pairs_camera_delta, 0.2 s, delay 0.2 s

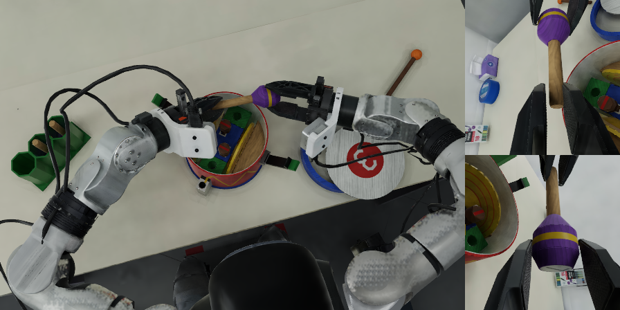R 64 -94 777, -95 -23 20, -2 -61 -79, 36. L -24 -75 762, 74 -41 54, 11 85 51, 12. Camera 932, 0 -22 -98

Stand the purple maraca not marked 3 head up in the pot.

R: position x=+0 y=+0 z=+1 grip=-36 | L: position x=+1 y=+0 z=+0 rotation rx=-0.2 ry=+0.3 rz=-0.4 grip=+17
